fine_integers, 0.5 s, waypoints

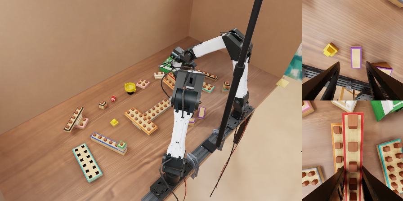R 376 -213 65, 26 -4 -97, -15 -99 0, 31. L 171 -46 65, -2 4 -100, 42 -91 -4, 58. Camera -251 601 912, 52 -48 -70, -68 -73 0
37636,-21271,6457,30876,-2287,4071,3141,17109,-4569,6463,-30314,-6606,114,5833

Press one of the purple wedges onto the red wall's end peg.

37671,-21277,6444,30873,-2291,4000,1824,16908,-5595,6749,-30672,-6898,151,5972
